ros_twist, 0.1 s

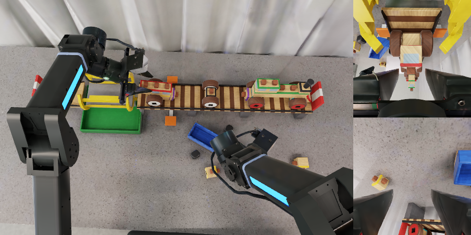R 274 -224 89, 24 -50 -83, 65 72 -25, 57. L 500 89 156, -3 -79 -62, 100 -4 0, 46. Camera 150 3 845, 33 1 -94, -1 -100 -1

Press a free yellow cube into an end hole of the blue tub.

right_twist: {linear: {x: 0.001, y: 0.098, z: -0.002}, angular: {x: 0.26, y: 0.34, z: 0.57}}
right_gripper: {position: 0.058}
left_twist: {linear: {x: 0.000, y: 0.000, z: 0.000}, angular: {x: 0.00, y: 0.00, z: 0.00}}
left_gripper: {position: 0.047}
